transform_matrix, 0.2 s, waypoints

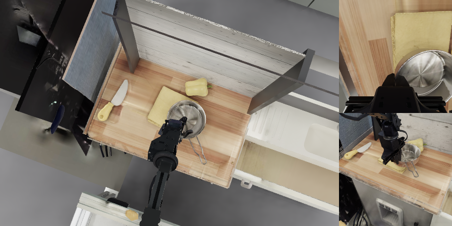R 303 26 62, 11 -6 -99, 98 -15 12, 4. Camera 231 23 1005, 12 4 -99, 35 -94 0
matrix: 0.152 0.982 0.112 0.303 0.988 -0.147 -0.056 0.026 -0.039 0.120 -0.992 0.062; gripper: 0.004

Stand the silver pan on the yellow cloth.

matrix: -0.162 0.976 0.144 0.313 0.987 0.163 0.003 0.046 -0.020 0.143 -0.990 0.057; gripper: 0.000
